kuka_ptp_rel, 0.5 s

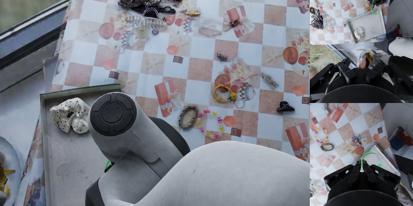R joints 22 0 29 -155 -4 155 126, 261 9 100, 3 -1 -100, -90 44 -3, 6. L joints -1 -41 -1 -152 0 113 45, 336 300 328, 3 1 -100, -100 4 -3, 85. Camera 86 -73 952, 34 5 -94, 14 -99 0

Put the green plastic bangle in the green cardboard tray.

R: PTP_REL {A1 11.89, A2 13.00, A3 -5.83, A4 10.18, A5 -11.40, A6 1.26, A7 16.78}
R: GRIP(0.0)
